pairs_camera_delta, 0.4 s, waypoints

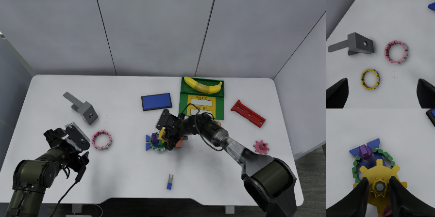R 11 100 905, -46 25 85, 36 -83 44, 23. L -266 109 714, 2 -14 99, 63 77 9, 79. Camera 952, 2 -46 -89

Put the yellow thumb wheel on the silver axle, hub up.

R: position x=+1 y=+5 z=+11 rotation rx=+0.0 ry=+0.0 rz=+0.1 grip=-23 | L: position x=+0 y=+0 z=+0 rotation rx=+0.4 ry=-0.4 rz=+0.4 grip=+1
